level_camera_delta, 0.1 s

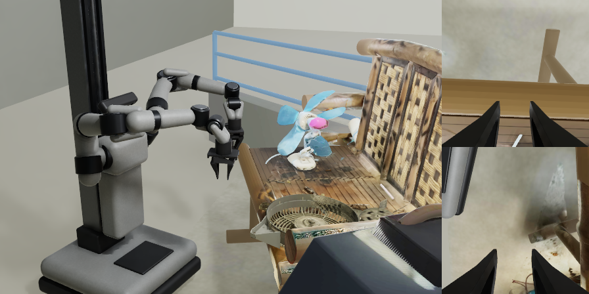R 7 702 1629, -2 100 4, 99 2 -16, 32. L 58 752 2044, 0 100 0, -14 0 99, 28. Base. Camera 834, 0 34 94, 100 0 0

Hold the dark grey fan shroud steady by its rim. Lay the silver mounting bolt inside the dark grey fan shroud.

R500500500500500500500 L500500500500500500499 B510499497
